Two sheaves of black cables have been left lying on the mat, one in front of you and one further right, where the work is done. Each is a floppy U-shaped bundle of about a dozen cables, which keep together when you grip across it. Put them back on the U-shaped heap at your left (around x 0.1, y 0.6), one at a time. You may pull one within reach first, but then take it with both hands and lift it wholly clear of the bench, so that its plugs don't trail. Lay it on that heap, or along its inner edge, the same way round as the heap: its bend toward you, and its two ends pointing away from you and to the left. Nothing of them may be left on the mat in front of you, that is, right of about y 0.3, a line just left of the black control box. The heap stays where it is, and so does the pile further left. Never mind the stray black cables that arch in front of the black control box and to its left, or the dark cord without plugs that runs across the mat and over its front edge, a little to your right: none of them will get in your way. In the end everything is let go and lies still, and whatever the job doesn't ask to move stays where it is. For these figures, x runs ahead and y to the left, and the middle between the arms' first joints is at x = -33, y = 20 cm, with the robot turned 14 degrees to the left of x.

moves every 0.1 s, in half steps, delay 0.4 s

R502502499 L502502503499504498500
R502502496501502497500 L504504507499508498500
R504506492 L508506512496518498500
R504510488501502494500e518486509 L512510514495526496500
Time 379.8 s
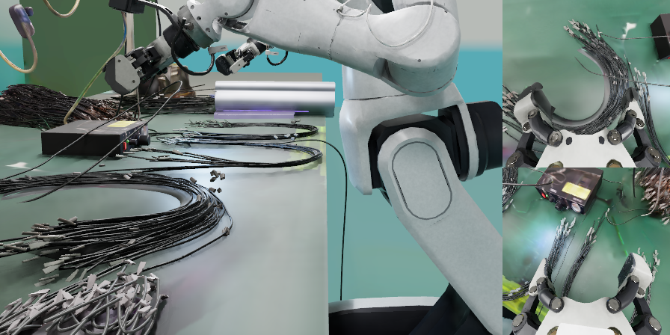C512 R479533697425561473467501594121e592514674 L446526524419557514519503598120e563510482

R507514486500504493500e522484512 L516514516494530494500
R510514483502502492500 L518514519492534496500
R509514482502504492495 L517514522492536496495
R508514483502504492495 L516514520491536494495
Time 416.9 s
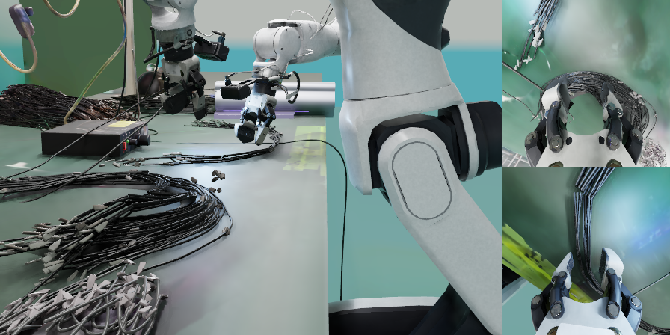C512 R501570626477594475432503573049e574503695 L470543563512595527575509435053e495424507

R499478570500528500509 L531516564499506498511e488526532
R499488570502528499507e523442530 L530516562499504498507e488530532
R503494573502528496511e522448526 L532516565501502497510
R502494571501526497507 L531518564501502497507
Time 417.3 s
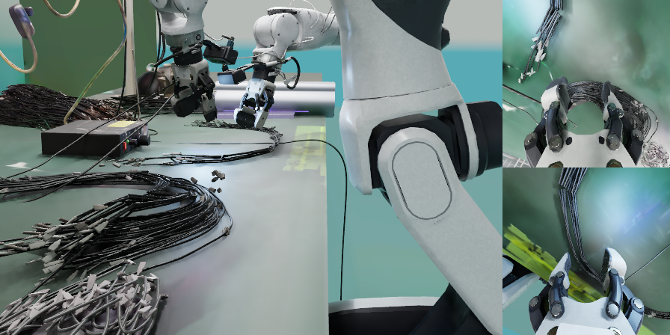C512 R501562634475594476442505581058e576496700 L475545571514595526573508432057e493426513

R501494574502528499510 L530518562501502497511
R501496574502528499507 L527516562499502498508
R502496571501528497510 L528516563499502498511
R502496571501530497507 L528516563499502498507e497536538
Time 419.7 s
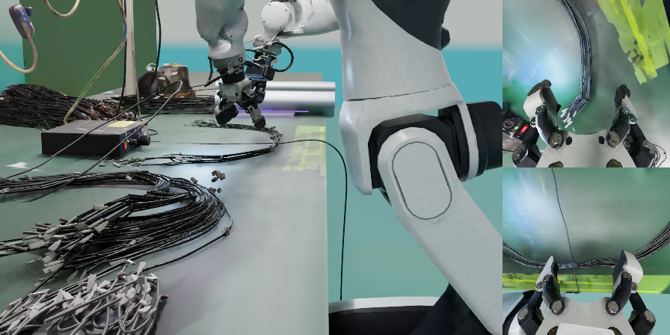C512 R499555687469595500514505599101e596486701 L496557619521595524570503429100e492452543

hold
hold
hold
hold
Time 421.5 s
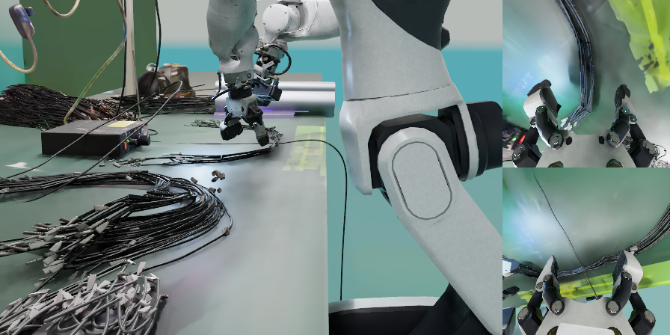C512 R500556686465593508542508590101e599490696 L498568622515598515568501427100e496463549

R499500496 L507512503
L504512502498500501500
L506512501
L507510503e506524494
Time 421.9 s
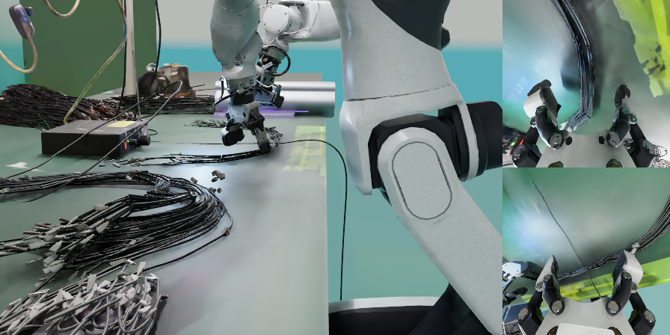C512 R500557685465593511548508588101e600493694 L499571622513598513568501427100e497468550

Re504510488 L504508502500500500460e503522491
Re504510488 L507502503502498496460
L503500501502500499460
L502500499500500500460
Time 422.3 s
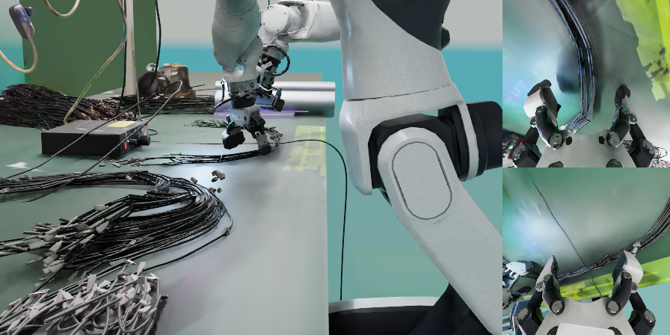C512 R500556685465593511549509587101e600495692 L499574623512599512568501426100e498470550

L504500502500500500460
L504500502500500500460
L501500502500500500473
L501500502500500500482
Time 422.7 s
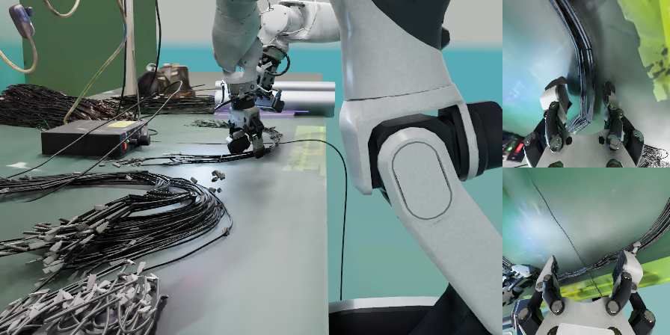C512 R500557685465593511549509587101e600496691 L499574623513598513568501427050e498472549

L502500499500500500486
L502500499500500500488
L500500500500500500489
L500500500500500500489
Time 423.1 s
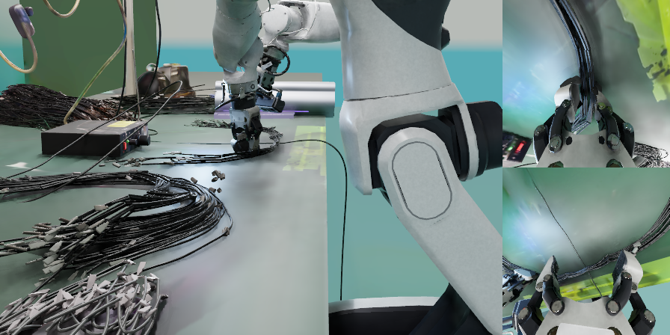C512 R500556685465593511549509587101e600496691 L500574623512598513568501427015e499472549

L500500500500500500489
hold
hold
hold
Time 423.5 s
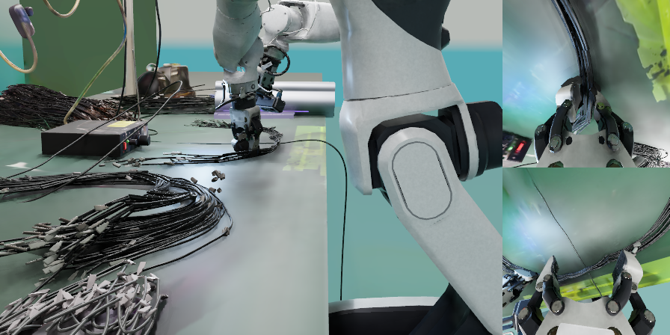C512 R500557685465593511549509587101e600496691 L500574623512598513568501427011e498472549

hold
L500490500501498497490
L501478497502496496490
L499452496506494494490
L497432495509490492493
L492410496509488489495e473470441
L493398493511488488495e474468436
L497392495512486489492
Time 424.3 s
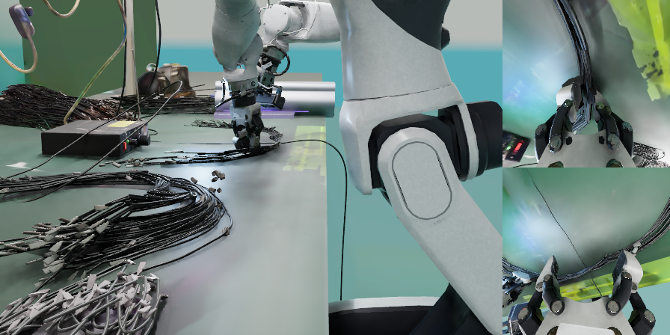C512 R500557685465593511549509587101e600496691 L501571622515598514569500428009e497471547

L494392492509486492492
L495392489508488494492
L492394488508488497492
L494394487506490498492
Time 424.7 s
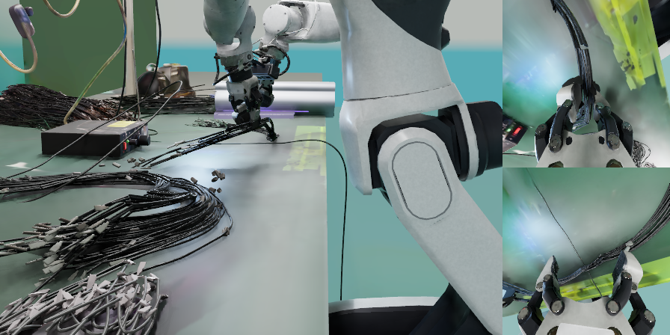C512 R500557685465593511549509587101e600496691 L501554621522595522576498435009e492464537

L494392487507490500492e497464452
L493404490507490500492e500472457
L497416492506492498492
L496440493503494501492
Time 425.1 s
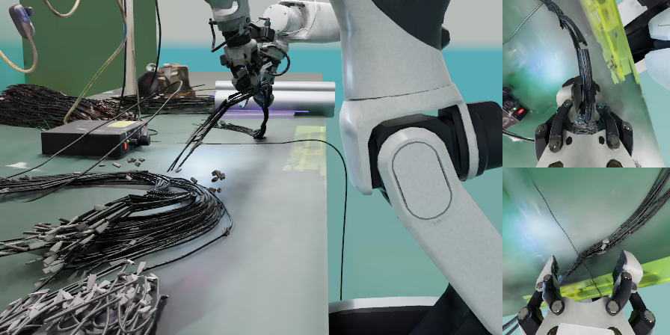C512 R500557685465593511549509587101e600496691 L501536618525593528581496441009e489455527

L495458496
L499480498
L497490499
L497496499
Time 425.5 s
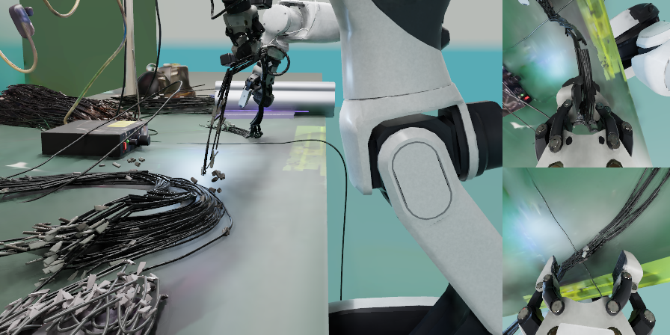C512 R500557685465593511549509587101e600496691 L501516615524591533585497447009e489448519

L496496501
L497496502
L498496501
hold
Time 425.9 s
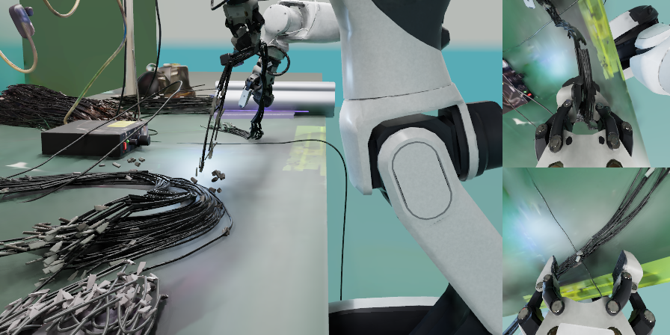C512 R500557685465593511549509587101e600496691 L501513615524591534585497448008e489446518

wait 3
R502502496500506500500
R503506491500510500500
R507512481496518498500
R509516474495524496500
R510528472495526496494e494538466
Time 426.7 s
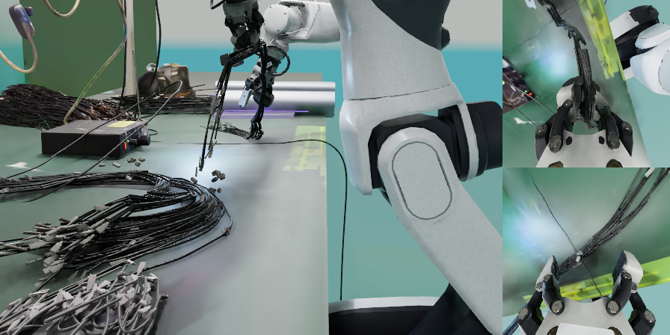C512 R500557685465593511550509586101e600496691 L500512615523591534585497448008e489445518

R510536472496524498494e499556441
R506546477496518498489
R503546483496510498492
R503538493499506498495e504532449
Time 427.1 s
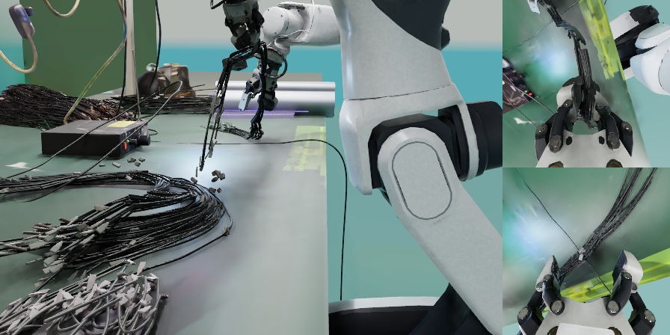C512 R502559682468594514562509578100e599499689 L500512615523591534585497448008e489445518

R501532497500504500493e505532443
R499528496497504499494
R500522500
R501518502e503518462
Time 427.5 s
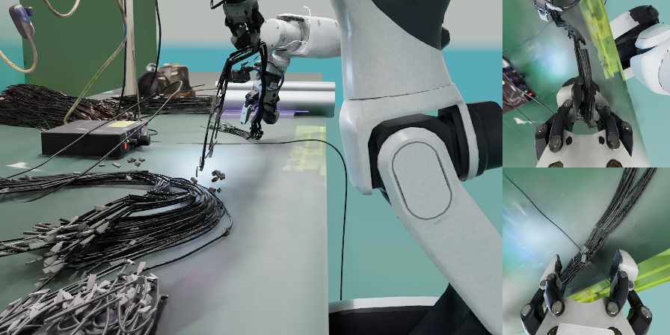C512 R503567678471594516569509572089e599506681 L500512615523591534585497448008e489445518

R502516499e505520453
R502512499
R499510503
R499510503
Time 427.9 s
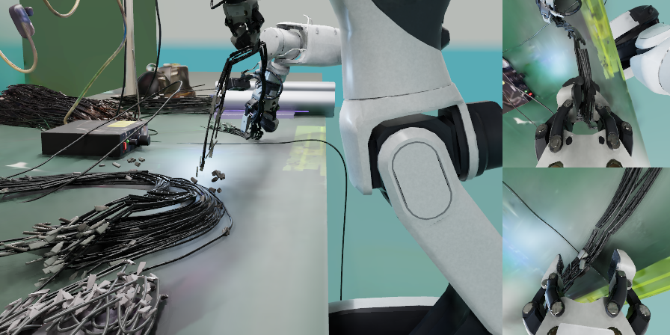C512 R503573678472595516570509571083e600511672 L500512615523591534585498448008e489445518

R501512502e501512466
R500510500e500514461
R500506500498502501460
R499500503500500500460
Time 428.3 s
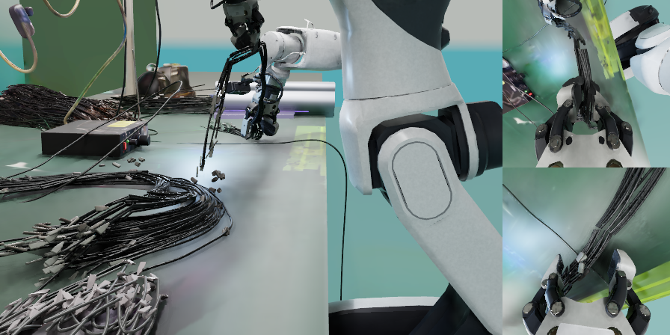C512 R503575677472595516571509570083e600514666 L500512615523591534585498448008e489445518

R501500502500500500460
R501500502500500500460
R501502502500500500460
R503502501500500500473
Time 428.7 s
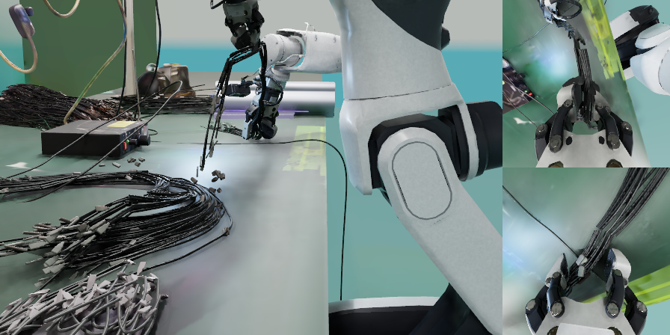C512 R503576677472595516570509570060e600515662 L500512615523591534585498448008e489445518

R503502501500500500483
R502500499500500500484
R500500500500500500484
R500500500500500500484
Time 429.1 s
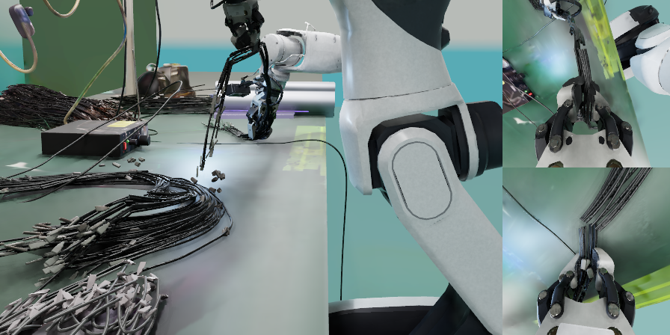C512 R503576677471594516570509571018e600515662 L500512615523591534585498448007e489445518

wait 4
R493490500501496502490 L497498499501498502494
R487480502501492504490 L495498496
R472458502500484507490 L491496494500494507494
R462442504501478509490 L488494493499492510494
R470456506501484509490 L494494494499496506494
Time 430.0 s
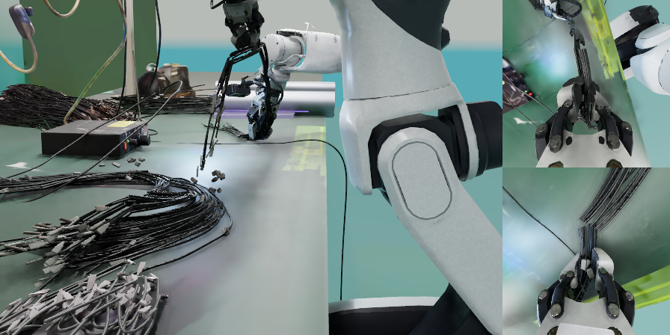C512 R503576677471594516570509571017e600515662 L500512615523591534586498448007e489445518

R470456506501484509490 L492496496499496506494
R463446503499478510490 L488494493500494507494
R456436506502476513490 L487494492499494510494
R457434507502478513490e481480558 L487492492499492510494
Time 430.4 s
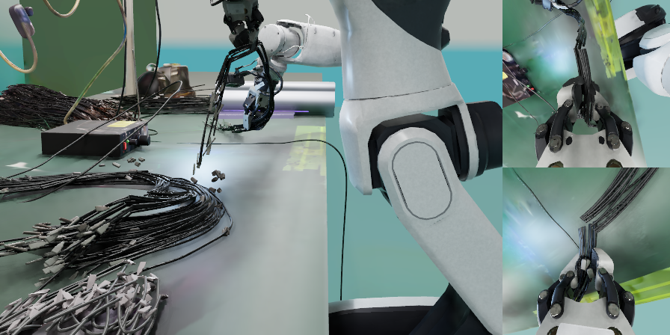C512 R498569677466593512561512578017e598514666 L499511614518592535588501452007e489444516

R456432506502476513490e480474567 L488492493498492508494
R458434509505476511490 L487494492498494508494
R459436503503478512490 L486494490499494510494
R457432500501478512490 L485494488499494510494
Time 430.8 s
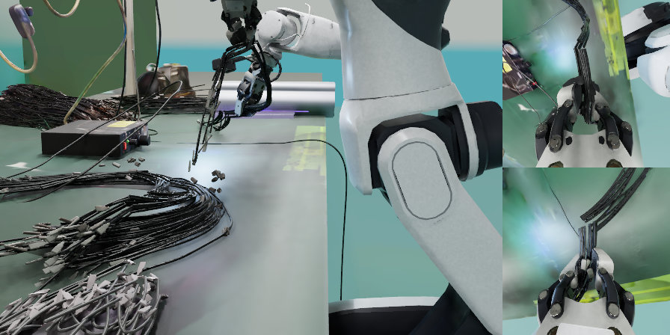C512 R492559677458591505548517586017e596513672 L497510613512593535590505456007e489442515

R461434500501480512490e474466558 L485494488501496509494
R462434497501484512490e474456566 L480494485501496509494
R467436493503486508490 L476494482502498511494
R466436489501486509490 L476496482502498511494
